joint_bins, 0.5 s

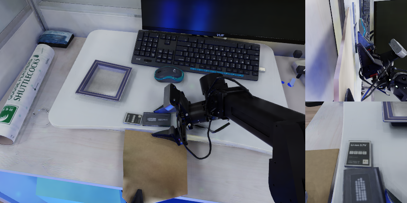R joints 18 135 99 -30 -64 -60, 423 1 13, -14 90 -41, 99 10 -11, 79. L joints -79 125 34 78 -80 -102, 222 11 12, 99 0 -10, 10 0 99, 4. Camera 86 -42 559, 60 10 -80, 16 -99 0

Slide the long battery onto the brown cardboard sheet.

133 99 84 144 138 147 232 128 128 128 128 128 128 0
